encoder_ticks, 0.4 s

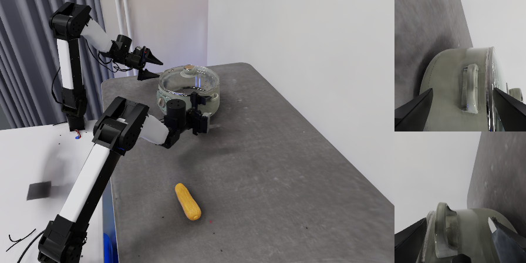R joints 48 144 94 49 13 89, 479 175 98, 82 57 -6, -4 -4 -100, 66. L joints 51 98 46 10 68 -40, 347 474 118, 89 -36 -29, 20 -27 94, 65. Camera 199 -708 692, 21 77 -61, 97 -26 0
2600,3682,3114,2605,2193,3063,66,2627,3161,2566,2166,2818,1598,65

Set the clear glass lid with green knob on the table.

2603,3648,3058,2644,2196,3065,67,2654,3148,2575,2098,2846,1652,66
